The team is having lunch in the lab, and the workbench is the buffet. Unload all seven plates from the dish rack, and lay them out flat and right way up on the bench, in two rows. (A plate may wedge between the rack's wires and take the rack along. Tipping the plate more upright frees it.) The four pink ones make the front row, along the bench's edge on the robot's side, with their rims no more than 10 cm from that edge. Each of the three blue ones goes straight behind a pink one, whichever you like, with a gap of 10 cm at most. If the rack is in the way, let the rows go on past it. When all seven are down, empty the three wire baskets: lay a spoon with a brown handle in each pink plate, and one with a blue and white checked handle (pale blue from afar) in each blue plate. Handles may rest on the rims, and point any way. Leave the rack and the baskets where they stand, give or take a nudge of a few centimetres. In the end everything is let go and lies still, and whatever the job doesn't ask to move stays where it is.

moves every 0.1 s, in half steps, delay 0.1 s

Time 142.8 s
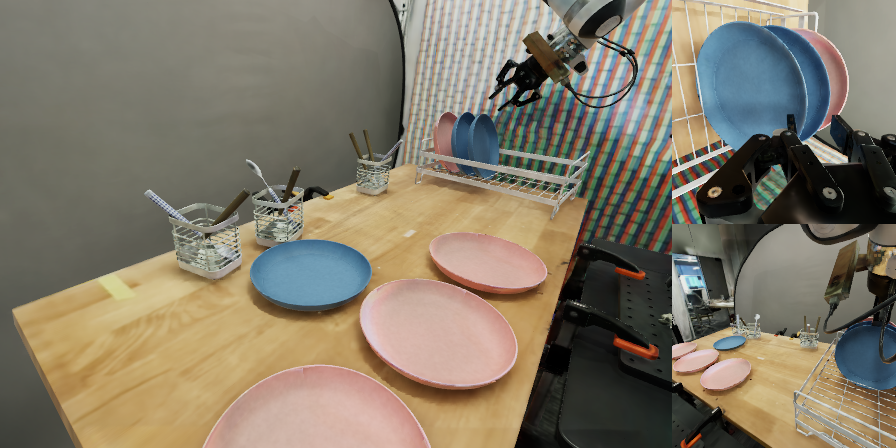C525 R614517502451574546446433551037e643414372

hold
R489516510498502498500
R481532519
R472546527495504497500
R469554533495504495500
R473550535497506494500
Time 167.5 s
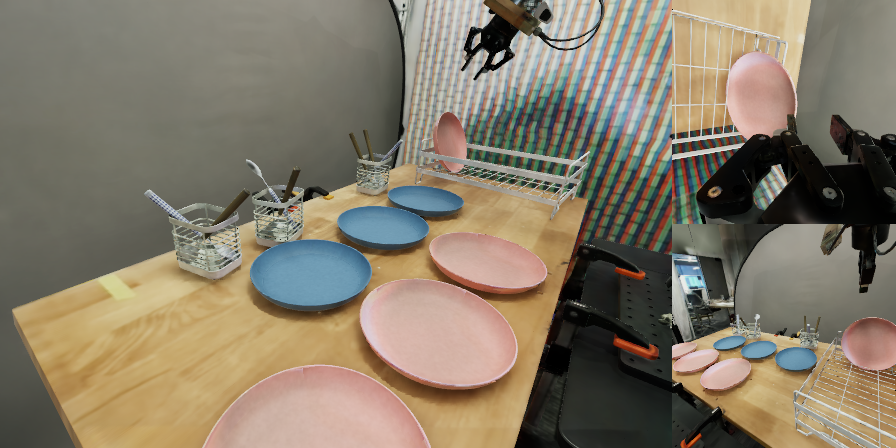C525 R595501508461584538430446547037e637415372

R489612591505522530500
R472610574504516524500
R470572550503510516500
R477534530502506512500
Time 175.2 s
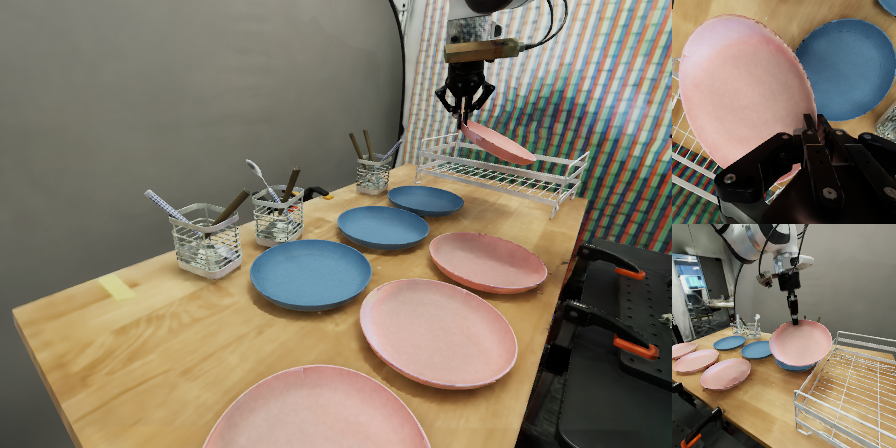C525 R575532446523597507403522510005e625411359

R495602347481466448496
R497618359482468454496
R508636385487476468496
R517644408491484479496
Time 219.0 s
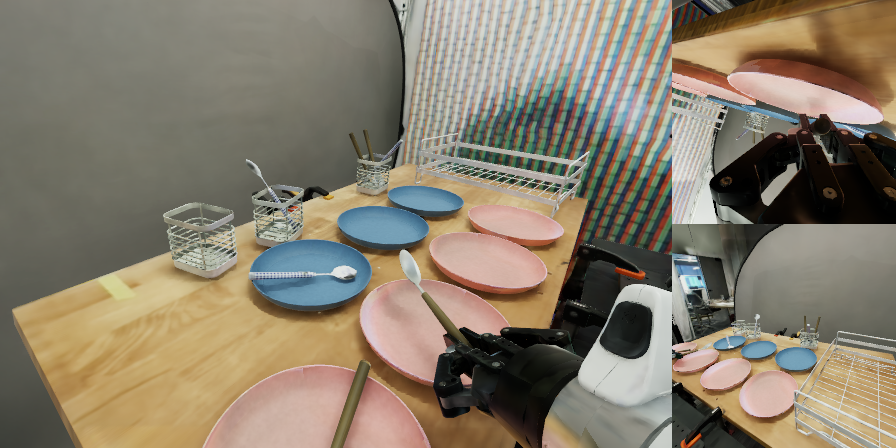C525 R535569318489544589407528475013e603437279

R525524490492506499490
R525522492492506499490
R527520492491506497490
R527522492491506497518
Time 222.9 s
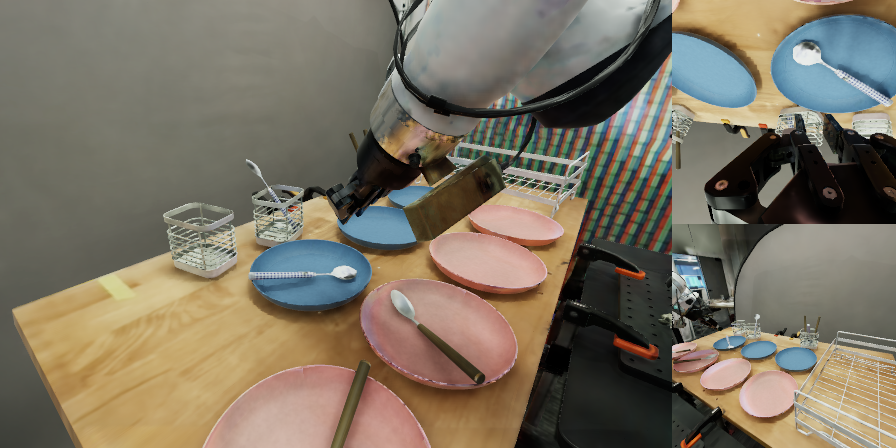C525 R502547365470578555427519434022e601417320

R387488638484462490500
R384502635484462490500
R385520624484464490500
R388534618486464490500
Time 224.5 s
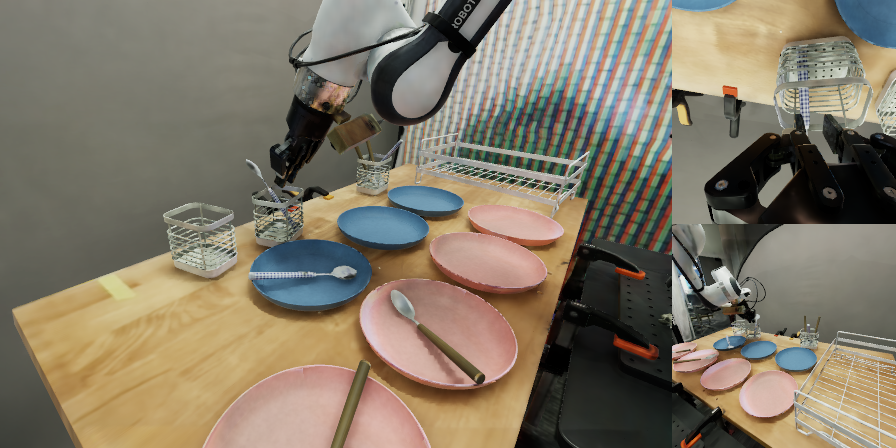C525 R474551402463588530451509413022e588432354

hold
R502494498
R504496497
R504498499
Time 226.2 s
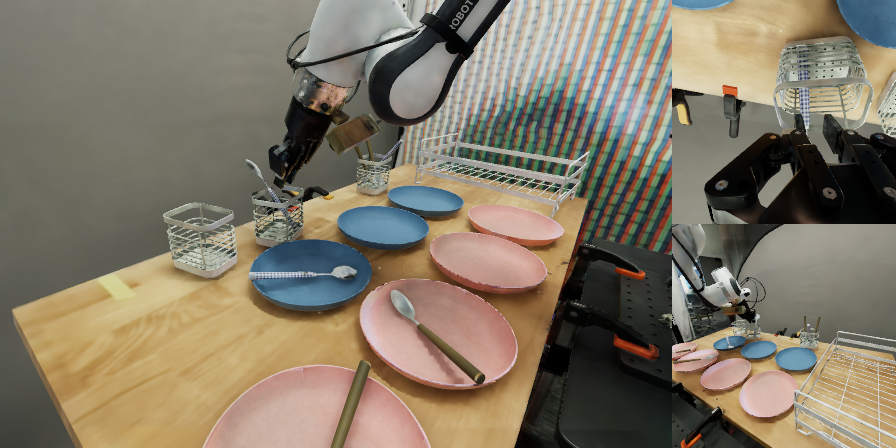C525 R474551402463588531451510413022e587432354

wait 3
R493520505500498500500
R486538512
R479556518502496500500
R471568523502494500500
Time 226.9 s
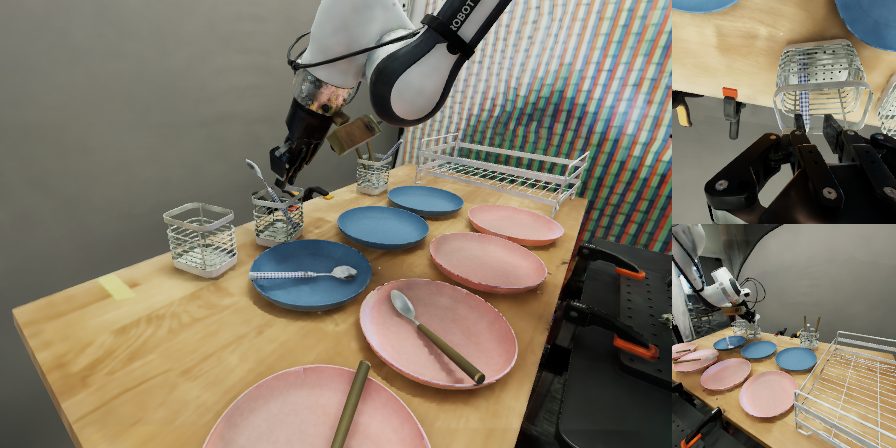C525 R475553402464588530451510413022e587433354

R462566527502494502500
R454560526503494504500
R457544523503494504500
R461530521503494504500
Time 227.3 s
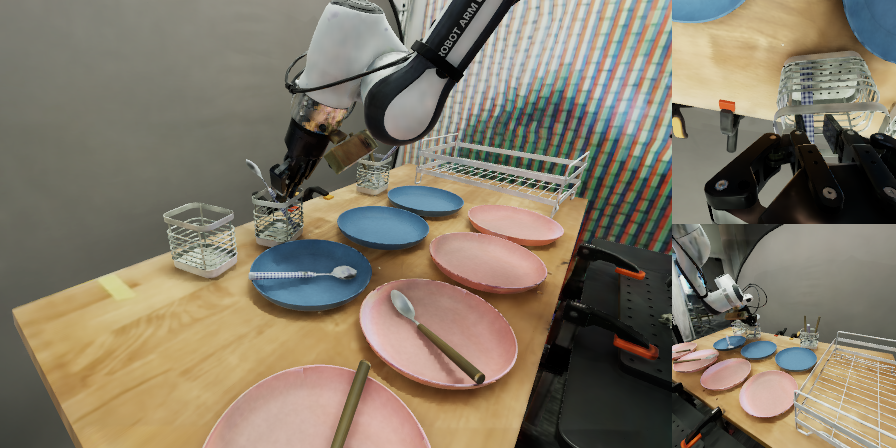C525 R474561403465589530451510413022e584437355

R467518520503494504500
R470512517503494504500
R474512516503494504478
R476514516503494504478
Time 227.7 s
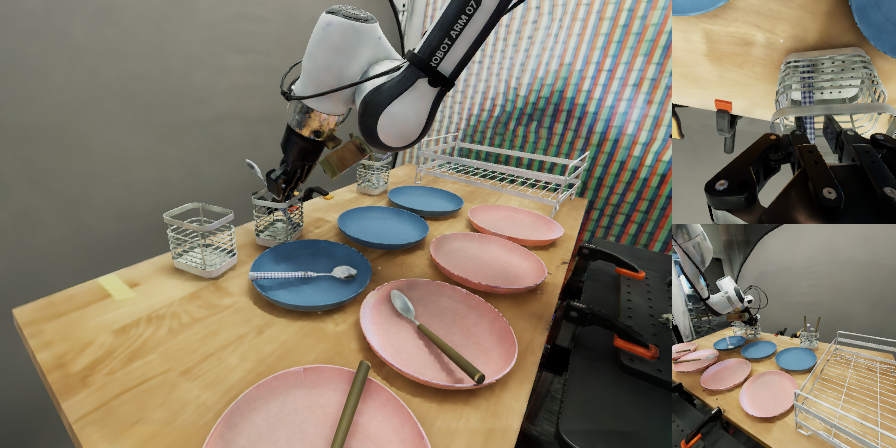C525 R472562404465589530451511413019e582440356

R478514516503494504481
R480514513503496504491
R483514509
R485512509
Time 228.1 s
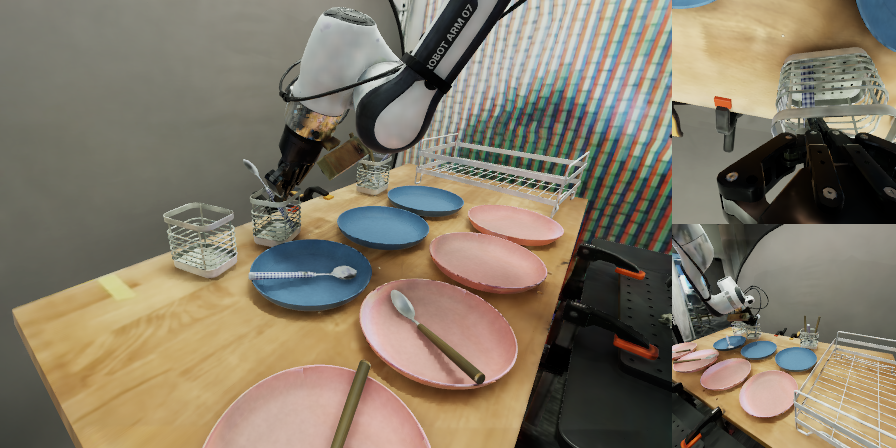C525 R471562405464588531452511413000e582441356

R487498508
R491482506
R493462505
R494448503
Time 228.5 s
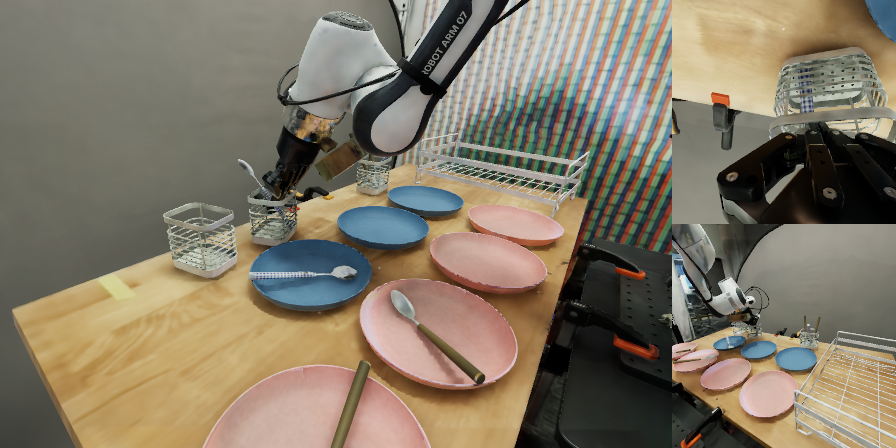C525 R469562406463587531453511412000e581441357

R496426501
R498408498
R498388498
R498374498497500494500
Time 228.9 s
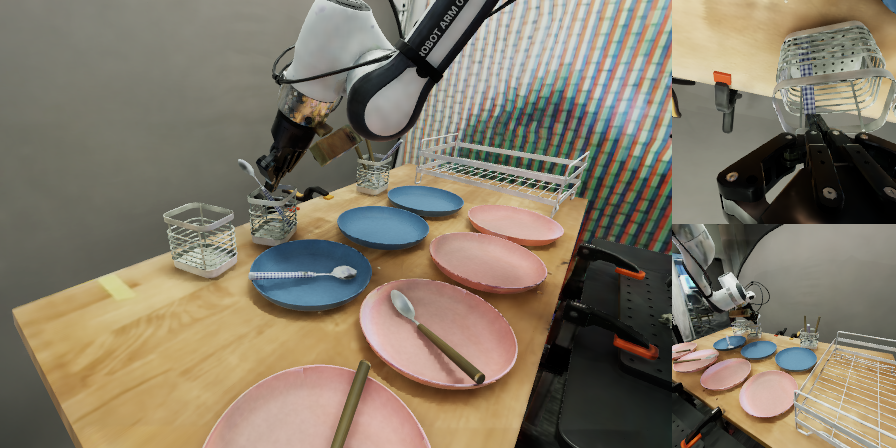C525 R466552407461586531454511412000e584438357

R499374496497502494500
R501380496497502494500
R507418493497502494500
R512454488497500494500
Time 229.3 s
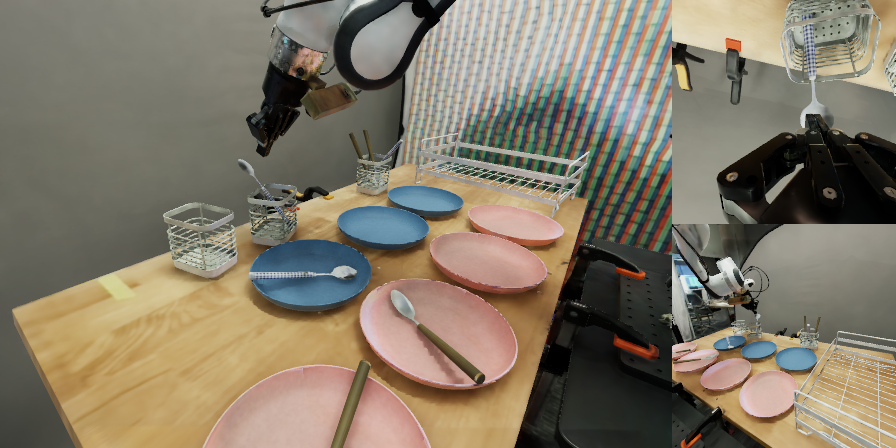C525 R463535409461586532453511412000e588433357

R516484487497500494500
R518498487495500495500
R518498489495502495500
R518498487495502495500
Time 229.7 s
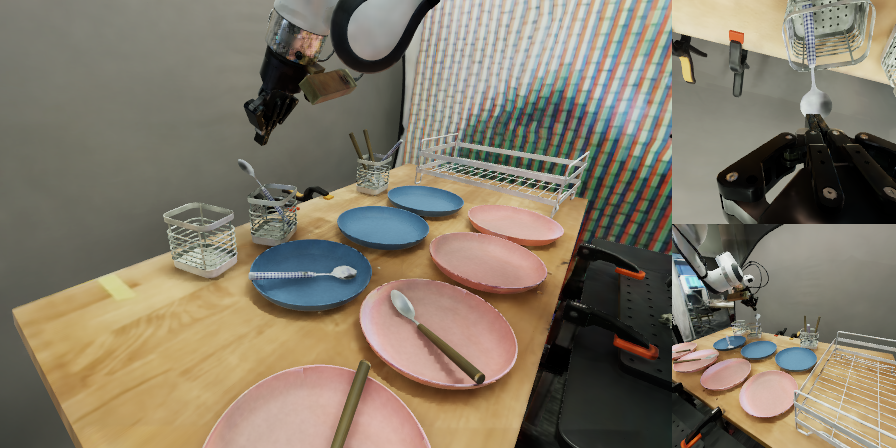C525 R463533409461587532454511412000e589431357

R516496489
R513494490
R511492494
R510494496
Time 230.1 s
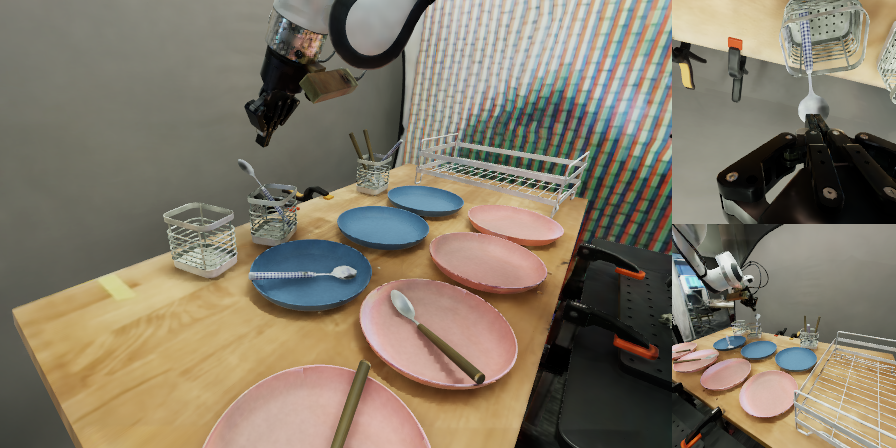C525 R464533407463588530453511412000e590431357

R508496499
R504500499
hold
hold
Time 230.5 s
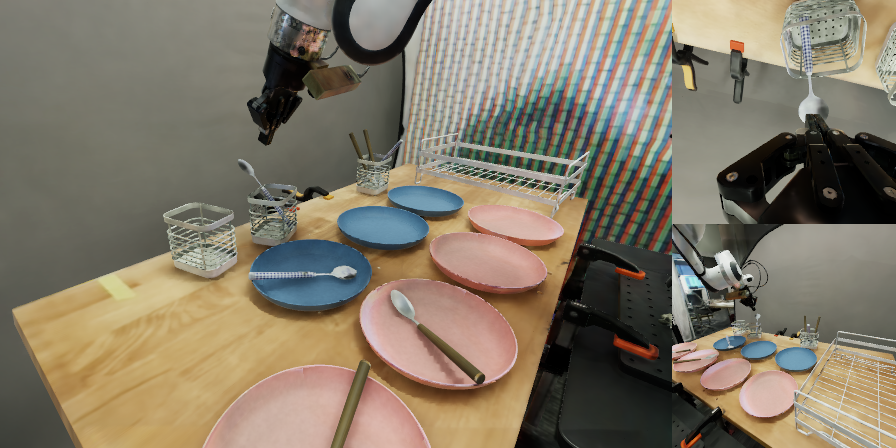C525 R465533407463588530453511412000e591430357

hold
hold
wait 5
R494512503495492495534
R494524503490484489534
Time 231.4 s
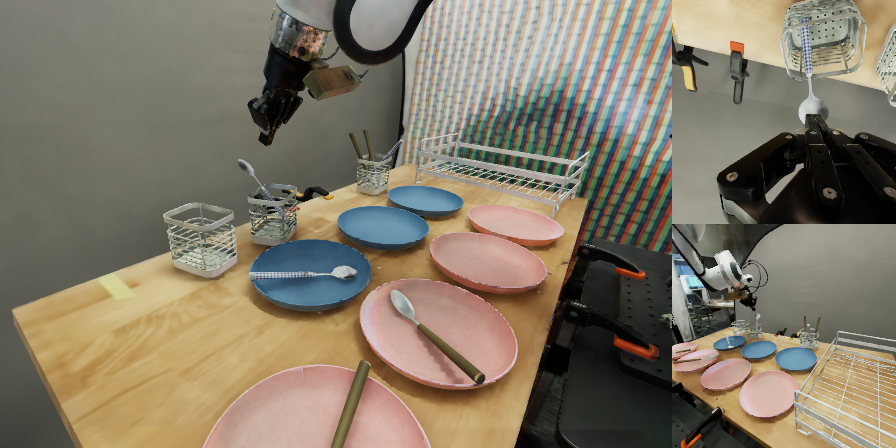C525 R465533407463588530454511412004e591430358

R491540506483476485531
R484552513479470481522
R478558516478470479513
R472560517479470481500
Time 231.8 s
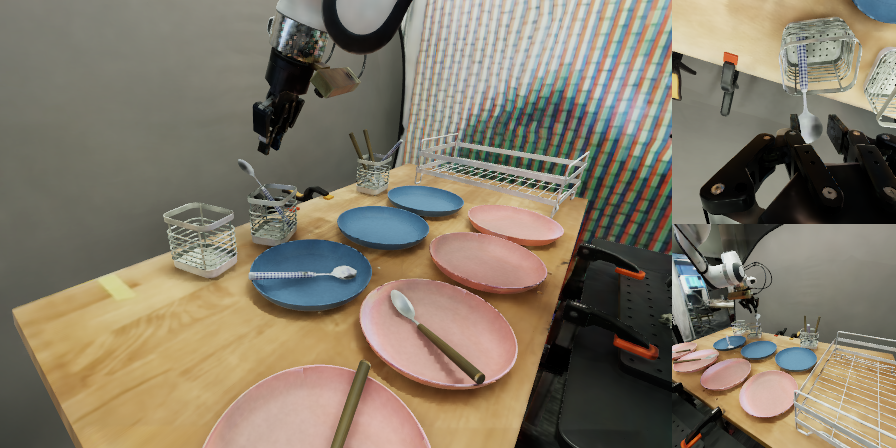C525 R467538406470594517467506406035e591434363

R466560516484478486500
R463558512487484492500
R467542511491490495500
R473528508496496499500
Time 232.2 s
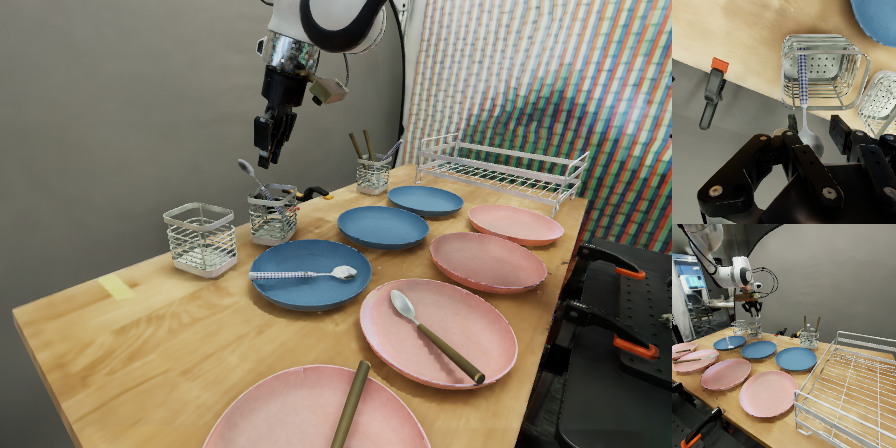C525 R465546407475597507477501403035e588441368

R479514509
R483506509
R487504508
R489504508
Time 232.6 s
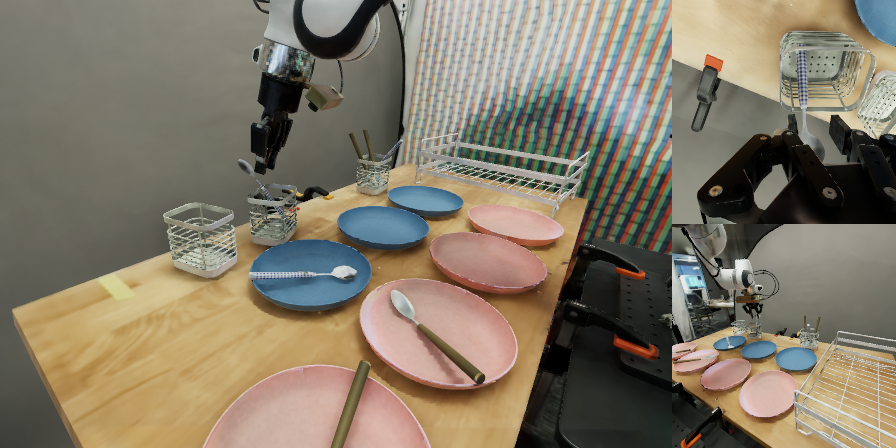C525 R464546407475597506478500402035e587444369

R491506508
R493506505
R494504503
hold
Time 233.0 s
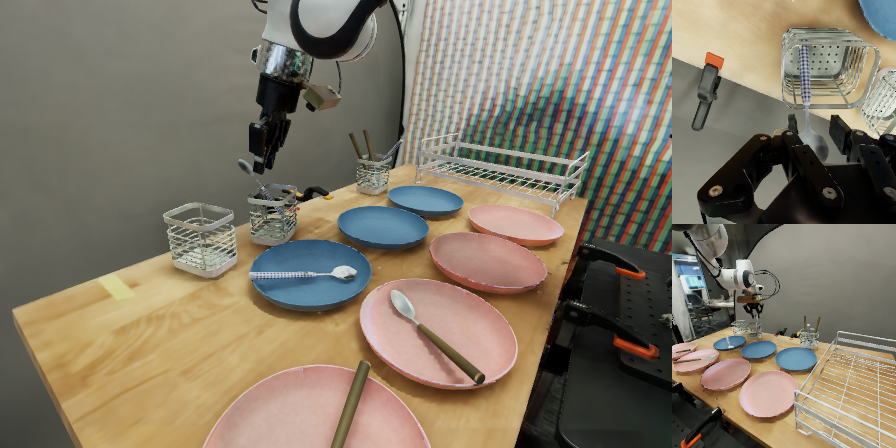C525 R463547408475597506477500403035e586445370

hold
hold
hold
hold
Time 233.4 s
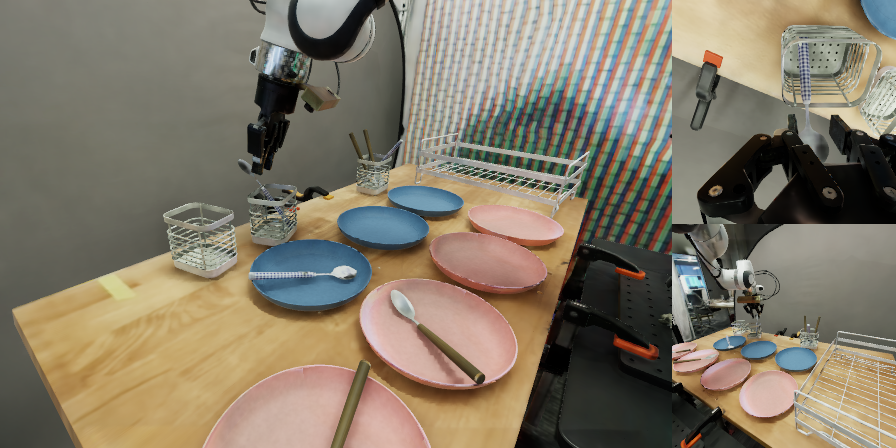C525 R462547408475597506478500403035e586446370

hold
R504500501
R504500501
R502510502
R498520502
R496530503
R493538505
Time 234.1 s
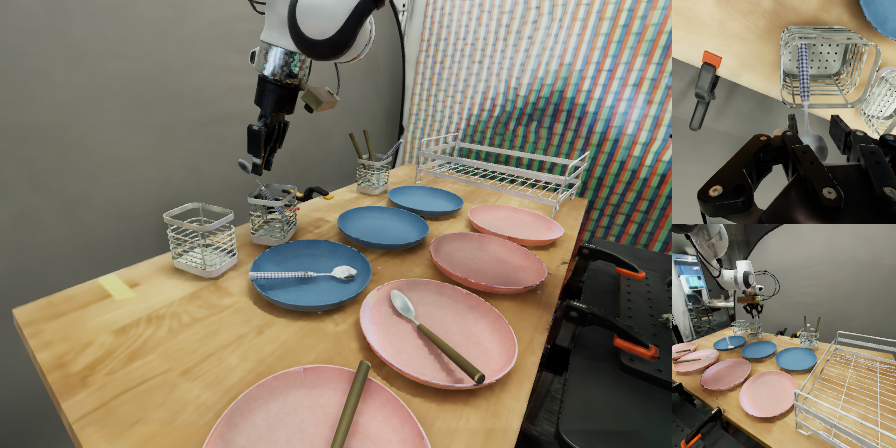C525 R463549408475597505478500403035e585446370

R489538508
R483536509
R484526511
R484516511
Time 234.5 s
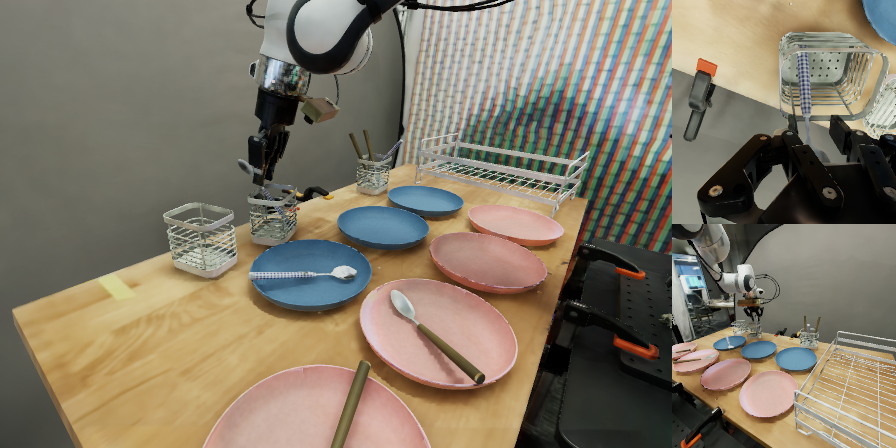C525 R463554407476597505477499403035e584449370

R486510510503500504465
R487506510505500503465
R489504508505498503469
R489504508505498503479
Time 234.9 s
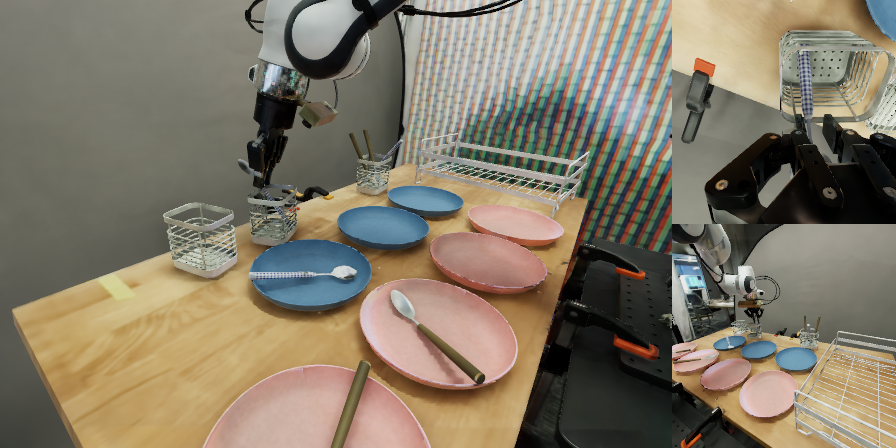C525 R462554408476597505477499403012e583450370

R489504508505498503488
R491504508503500504494
R493504507502500502495
R497504505500500502495
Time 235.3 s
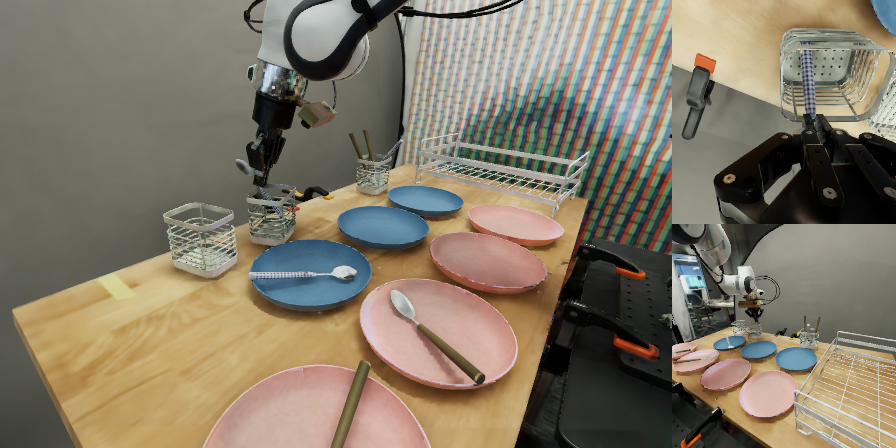C525 R461554408475597506478500402006e583451370

R498504502
R500504500
R502504500
R502504500
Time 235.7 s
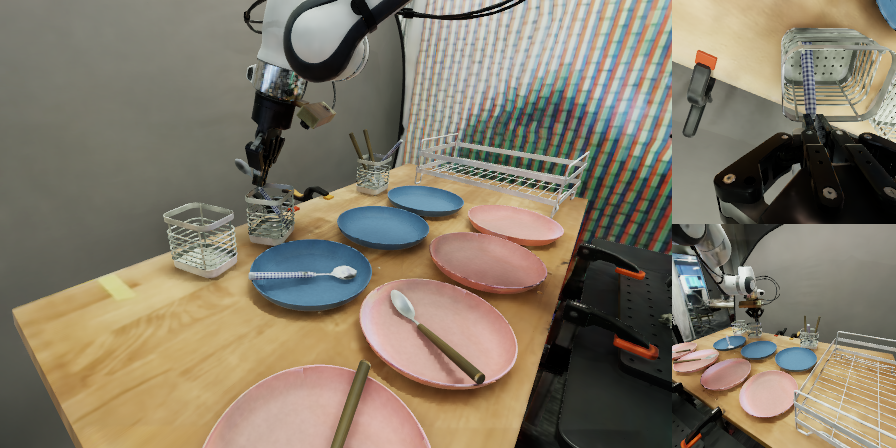C525 R460554409474596506478500402006e583451370

R502504500
R502504500
R502504500
R502504500
R502504500
R502504500
R502504500
R500488500
R500474500
R496454501
R494434501
R488406500
R486382498
R485362496
R485352494
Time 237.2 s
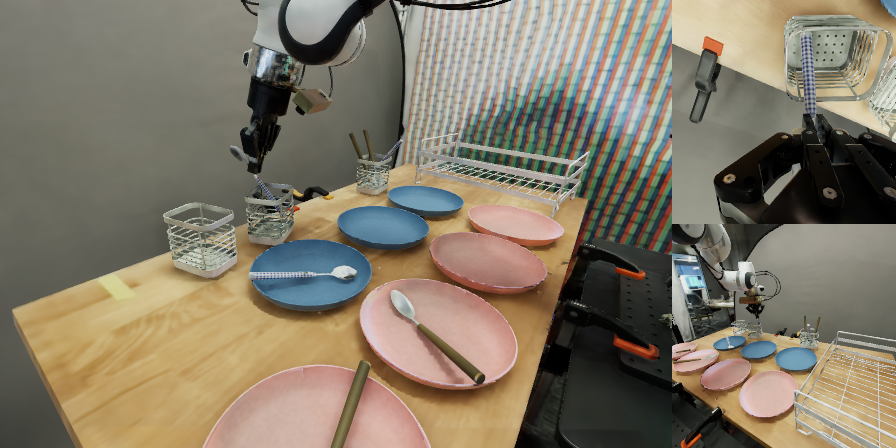C525 R457544411474596507478501403006e583450370

R487358492
R488370490
R494406487
R497438482
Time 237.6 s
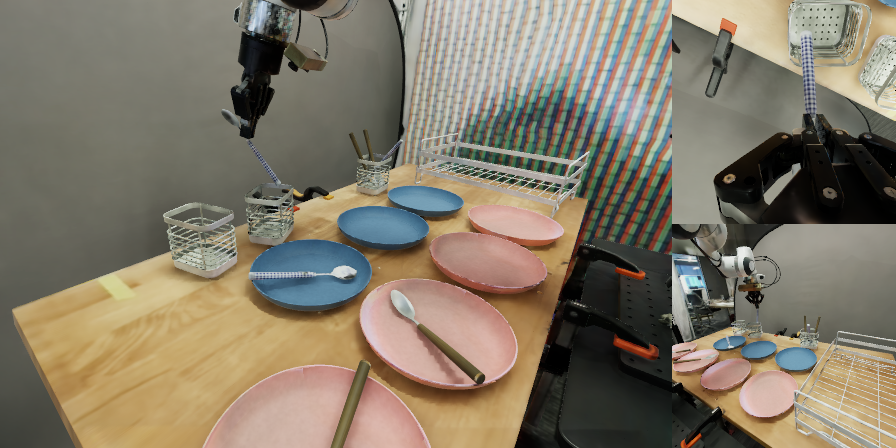C525 R455528413474596508477502403006e584447369

R501460480
R503470479
R503472479
R503470479
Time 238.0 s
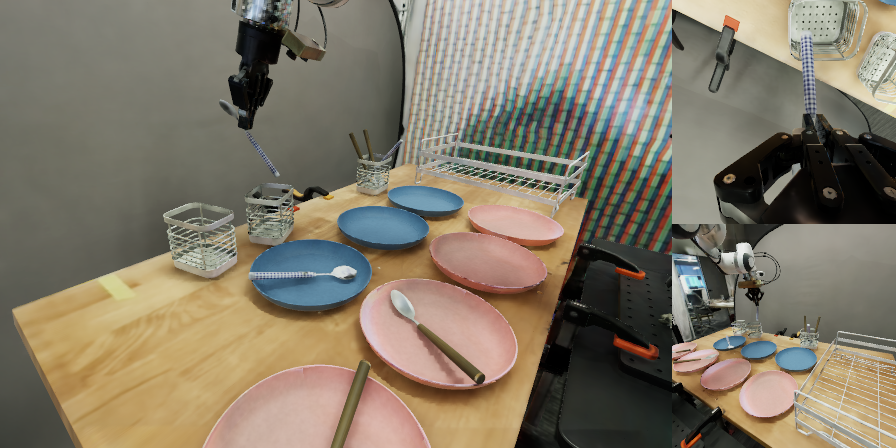C525 R455527412474596507478501403006e584447368

R503472483
R504476487
R505486495
R506494499
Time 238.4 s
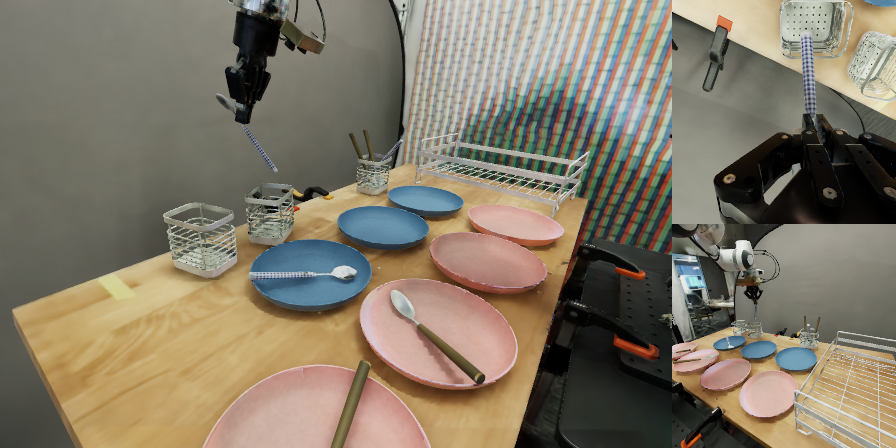C525 R454523410474597505478499402006e584446367

R504502501
R505506503
R505506503
R504506501
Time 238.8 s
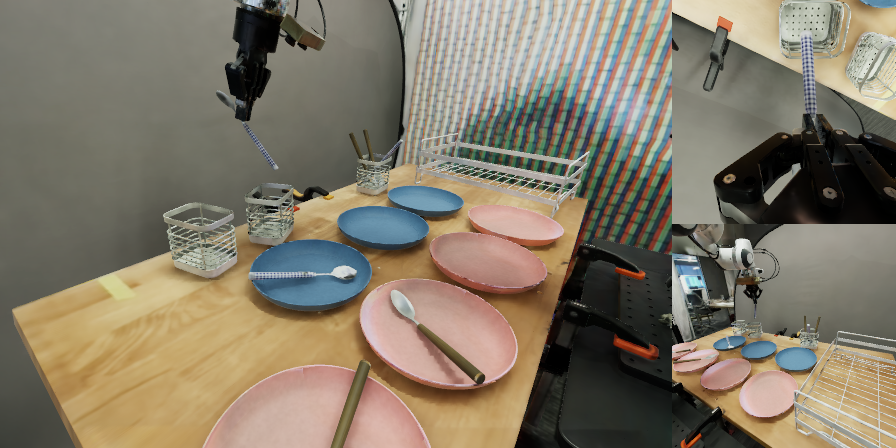C525 R455523410475597505478500402006e584446367

R502504500
hold
hold
hold
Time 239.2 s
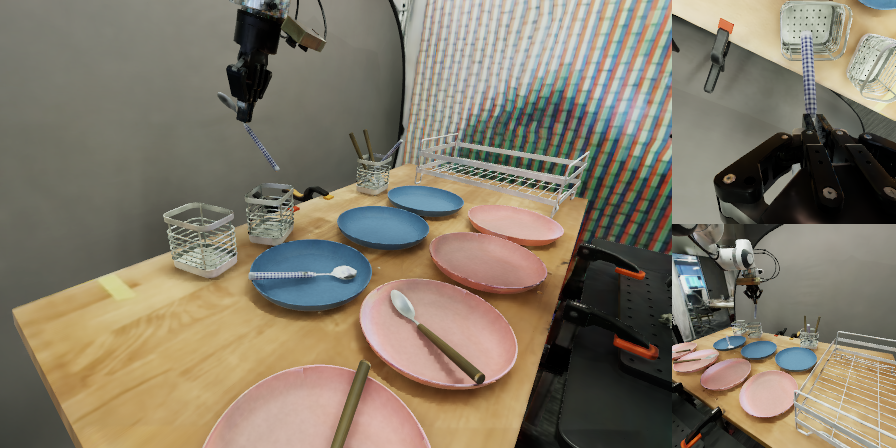C525 R455523410475597505478500402006e584446367

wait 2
R526506500500498488495
R555512501498496476495
R596532503497490458495
R622544504497488446495
R641560507496486438495
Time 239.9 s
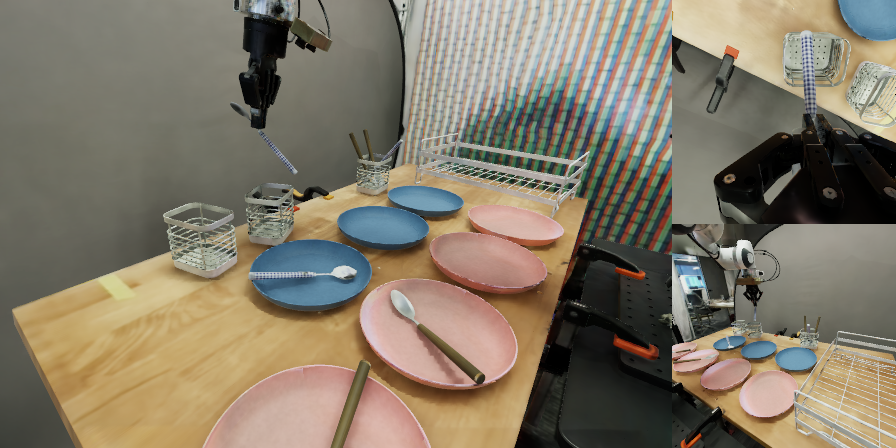C525 R467528409492600502482501402006e584446367

R646570511497484434495
R646578515499484429495
R643586519501482429495
R637596520501482429495
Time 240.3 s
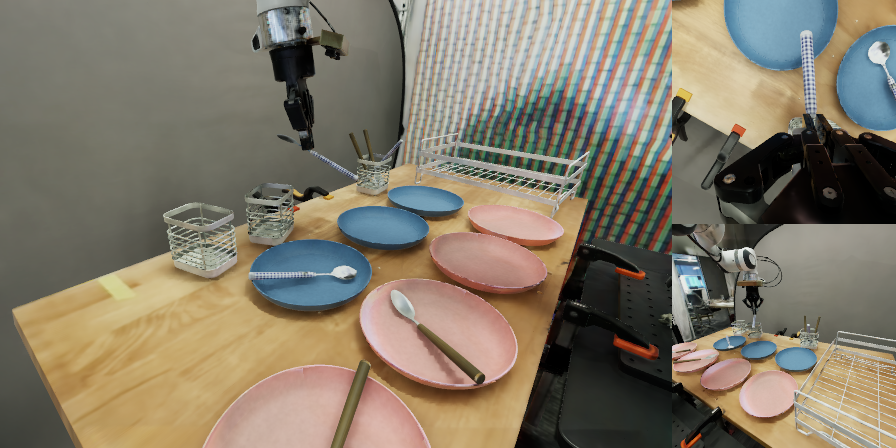C525 R492538409528596498490501400006e582449367

R631602523501482429495
R622604525499484433495
R613606524500484439495
R591602524503488455495
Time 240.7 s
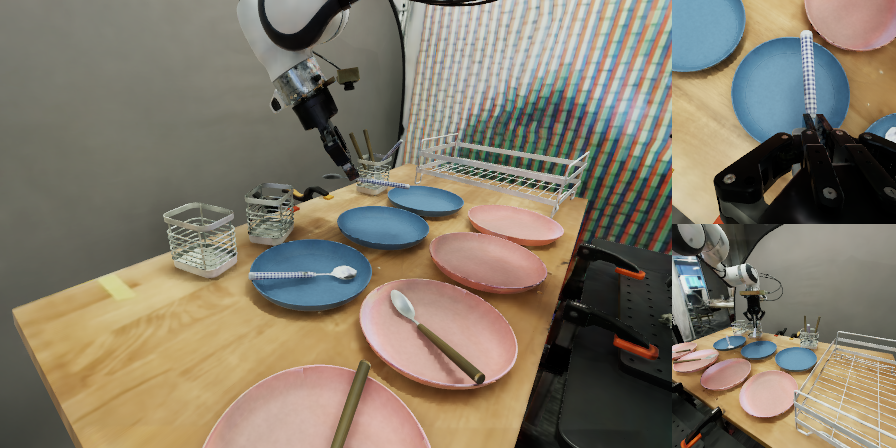C525 R514553409560580499499499400006e577459367

R573598523503490469495
R548580521505494483495
R532566519507496491495
R513554518508496497495
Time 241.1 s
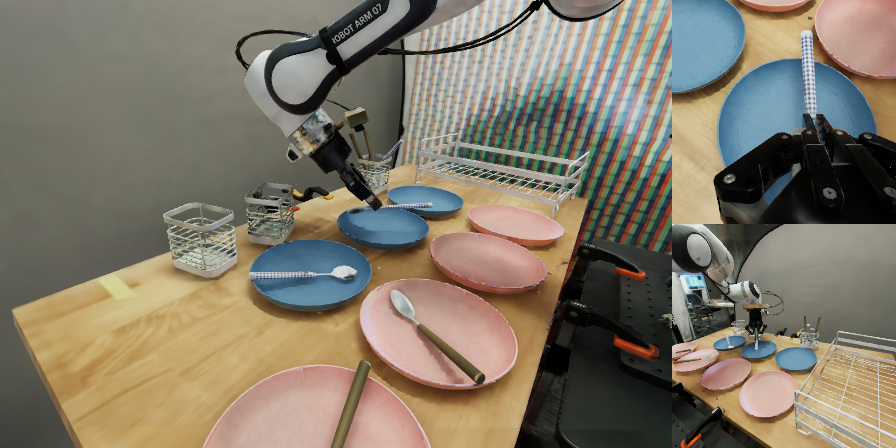C525 R524567409569572499502497400006e575467368

R503548518506496499495
R499536516506496501495
R497528517508498501495
R497520519508498501495
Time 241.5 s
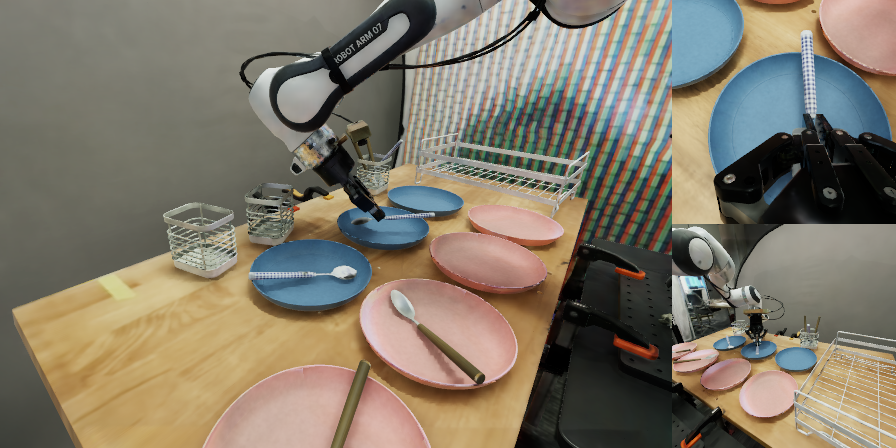C525 R525571409570572499502497400006e575469368

R497516519508498499495
R497516517508498499495
R497516517508498499495
R495518517508498501525
R495518517508498501525
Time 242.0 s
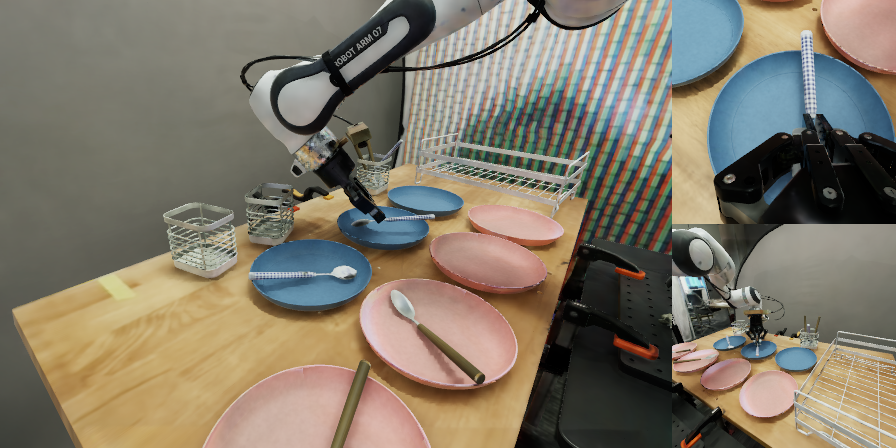C525 R526572410570572499502497400008e575470368

R495516517508498501523
R495516517508498499513
R495516517508498499500
R494516513506498501500
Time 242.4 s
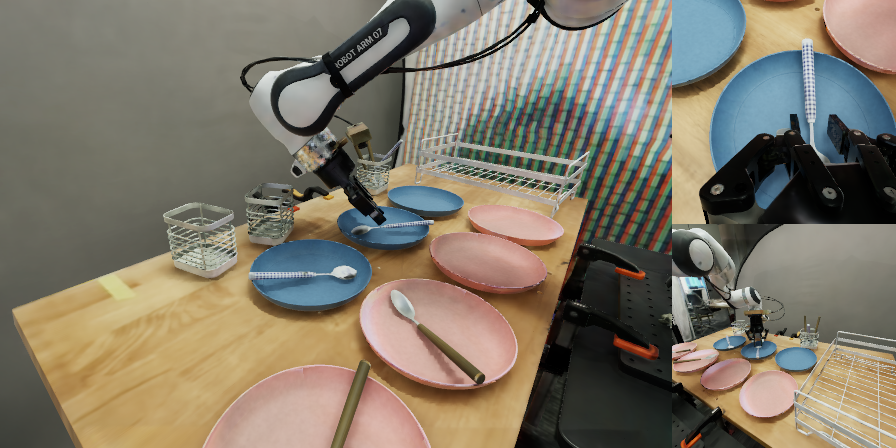C525 R526573411570571501503499400030e575470368

R491512508
R492506501
R494500499
R496498499
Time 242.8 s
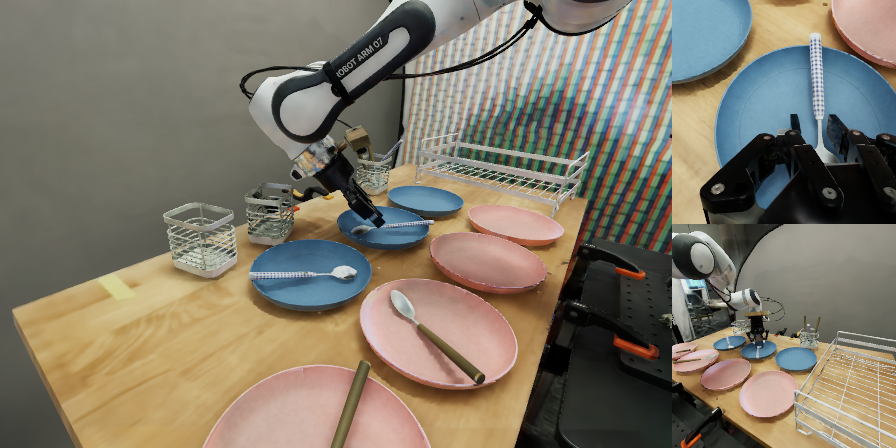C525 R525574412570572504504501400030e575471368

hold
hold
hold
hold
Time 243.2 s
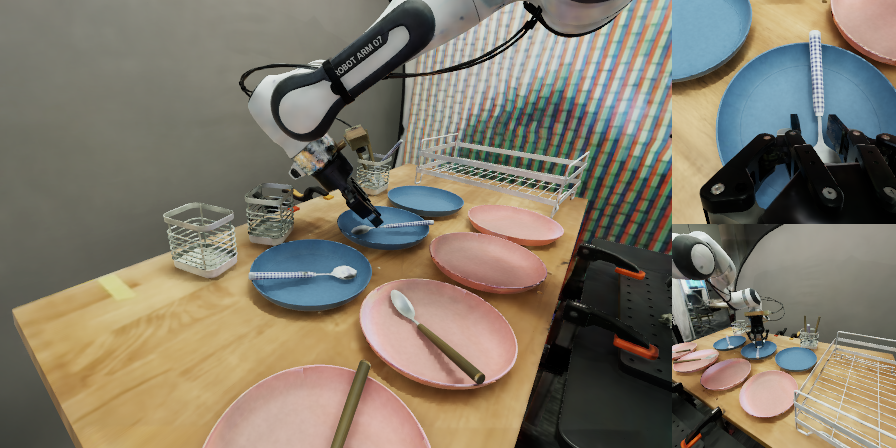C525 R525574412569572503504501400030e575472368

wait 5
R490478504
R477460508
R476436538509494503508
R478420566515488506508
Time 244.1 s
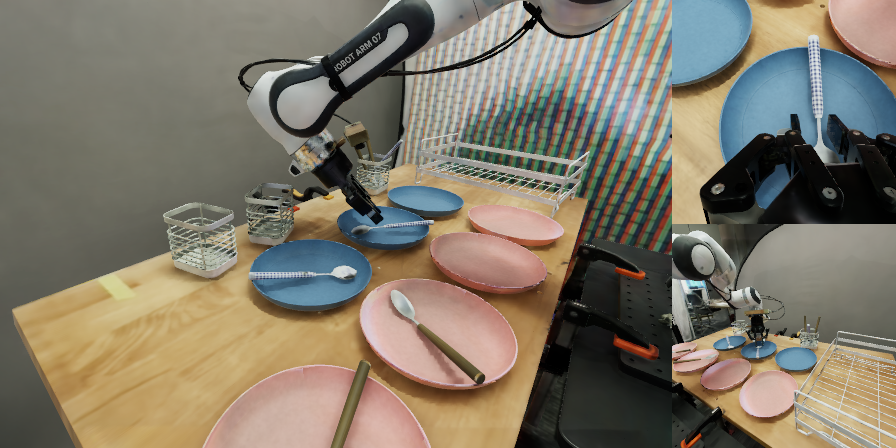C525 R523570413569572503503502400032e575471368

R498412602524482508506
R515406627528478510500
R532406647530474511500
R547410652530472511500
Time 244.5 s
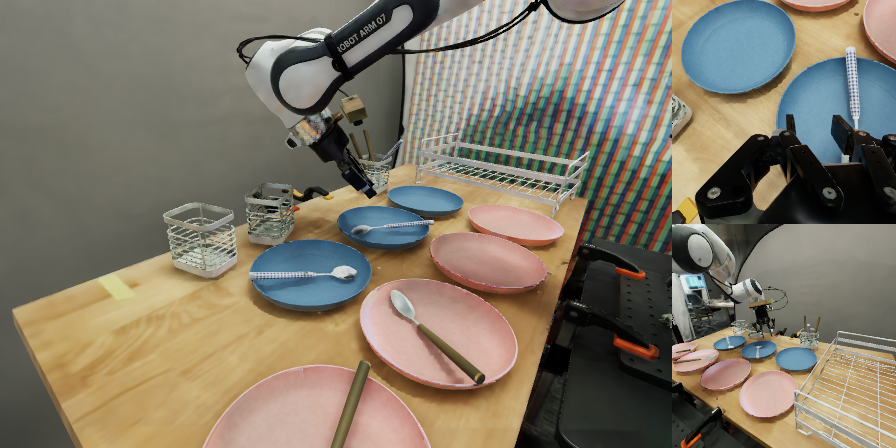C525 R521558431564574520509518402039e577465369

R557418651530472509500
R564422645528472510500
R565432635526474508500
R563440625526474508500
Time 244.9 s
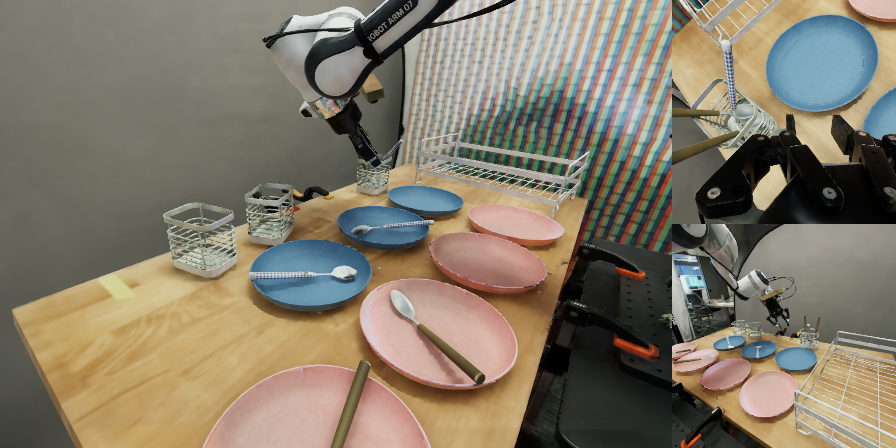C525 R527547456557572540519536409039e583454372

R560458606519478507500
R555476590515480506500
R543488552509486503500
R528494522504492501500
